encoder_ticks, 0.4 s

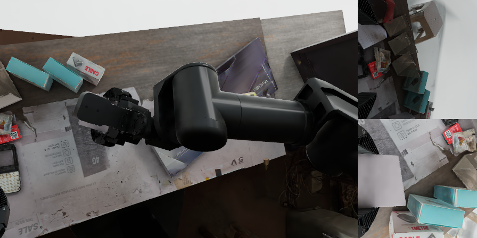R joints -47 -17 78 -94 -73 63 -32, 339 81 46, 22 30 -93, 86 -52 3, 80. L joints 56 14 27 -134 15 21 -25, 267 348 152, 79 -19 -58, -25 -97 -2, 105. Camera 332 126 732, -6 -33 -94, -20 -92 33
1510,1859,2941,982,1223,2762,1683,80,2682,2203,2355,527,2214,2287,1764,105

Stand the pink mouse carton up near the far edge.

1635,1679,2911,725,1269,2616,1543,77,2682,2203,2355,527,2214,2287,1764,105
